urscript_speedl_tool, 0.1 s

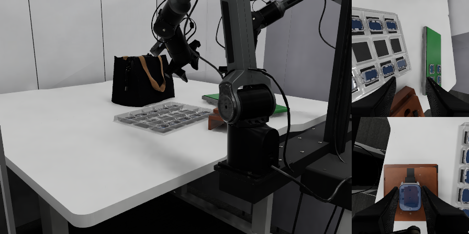R 184 191 960, -21 92 -34, -83 1 55, 36. L 43 138 1043, 31 69 65, 65 -66 39, 46. Camera 302, 0 27 96, 100 0 0

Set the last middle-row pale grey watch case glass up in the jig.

speedl(in_tool([-0.003, -0.001, -0.009, -0.01, 0.02, -0.04]), a=5) # right
rq_move(175) # right
speedl(in_tool([0.000, 0.000, 0.000, 0.00, 0.00, 0.00]), a=5) # left
rq_move(137) # left
